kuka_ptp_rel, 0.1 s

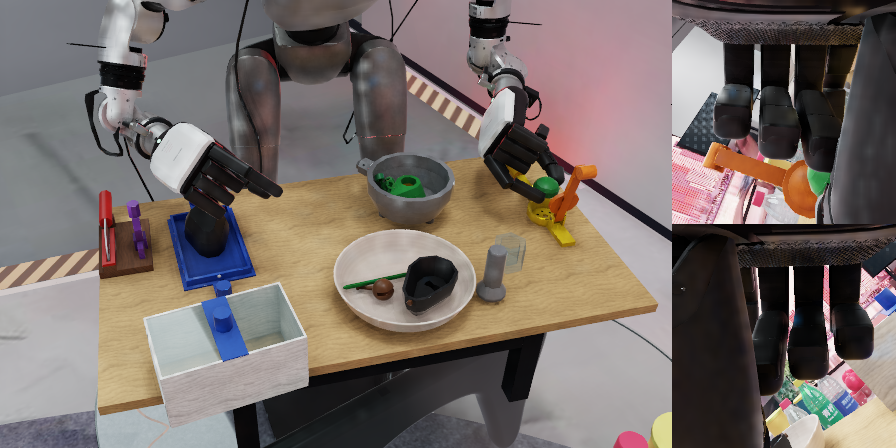R joints 0 -50 -5 23 -51 -63 -71, 143 -141 294, 29 84 -46, 85 0 53, 62, tips 7 74 203, -10 190 197, -14 78 131, -32 79 122, -51 87 115. L joints -6 42 -27 25 92 58 63, 169 282 237, 56 39 -73, -55 83 2, 35, tips -55 -87 193, -71 -173 185, -50 -79 119, -66 -78 108, -83 -83 96. Camera 949 -281 874, -76 22 -62, 28 96 0

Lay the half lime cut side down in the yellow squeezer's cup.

R: GRIP(72.5)
L: PTP_REL {A1 -0.26, A2 -0.32, A3 0.08, A4 0.49, A5 -0.35, A6 0.10, A7 0.68}
L: GRIP(30.6)
